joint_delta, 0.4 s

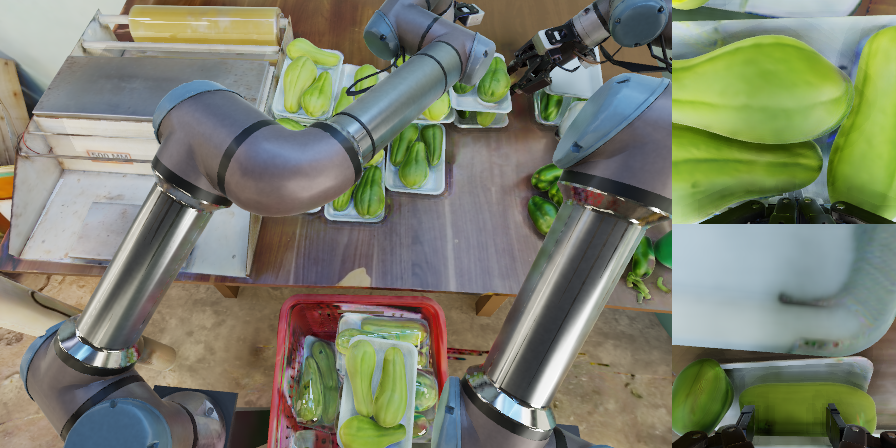R joints 69 -36 50 -89 -56 -114, 816 -321 74, 0 60 -80, -100 2 1, 61. L joints 54 -29 37 -115 -101 53, 805 -170 92, 12 -32 -94, 99 3 11, 0. Camera 74 2 752, 44 8 -89, 9 -100 -5

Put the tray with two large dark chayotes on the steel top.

R499496492513501498499 L528477587357385486501
